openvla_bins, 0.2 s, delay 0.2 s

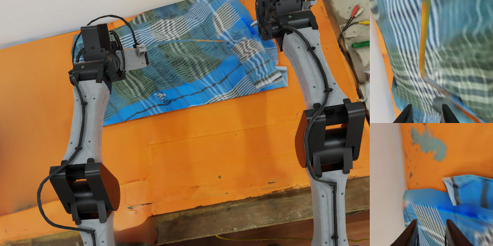R 213 -295 880, -4 -41 91, 23 89 41, 25. L -201 -185 918, -6 -34 94, 20 92 34, 25. Camera 858, -11 -29 -95

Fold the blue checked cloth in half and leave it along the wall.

131 148 97 109 132 129 161 131 147 98 109 132 128 161
